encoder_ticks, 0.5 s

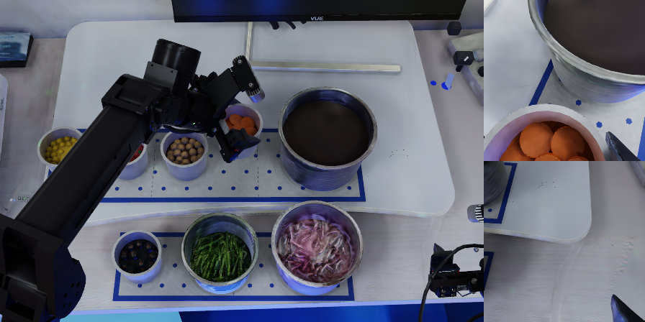R joints -16 47 41 -34 -16 -12, 274 -329 132, 76 6 -65, 6 -100 -1, 87. L joints -24 135 131 -45 30 34, 513 -22 96, 26 -69 -67, -93 -37 2, 78. Camera -2 -2 857, 50 -2 -86, -2 -100 1
1867,2578,2510,1661,1866,1913,87,1780,3586,3534,1533,2384,2430,78

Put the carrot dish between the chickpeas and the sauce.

1867,2577,2510,1661,1866,1913,88,1776,3556,3410,1617,2422,2467,54
